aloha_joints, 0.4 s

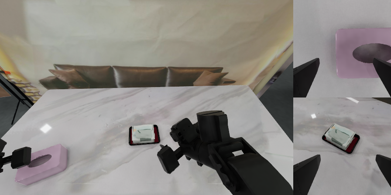R joints 12 78 64 -33 -16 -17, 358 -98 206, 59 41 -70, 57 -82 0, 85. L joints 45 108 87 -53 7 23, 307 505 106, 28 11 -95, 37 -93 0, 85. Camera 157 -10 617, 71 0 -70, -1 -100 -1
[0.793, 1.880, 1.516, -0.923, 0.118, 0.401, 0.99, 0.208, 1.357, 1.121, -0.579, -0.286, -0.291, 0.99]

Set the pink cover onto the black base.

[0.792, 1.896, 1.506, -0.901, 0.118, 0.400, 0.99, 0.208, 1.357, 1.121, -0.579, -0.286, -0.291, 1.00]
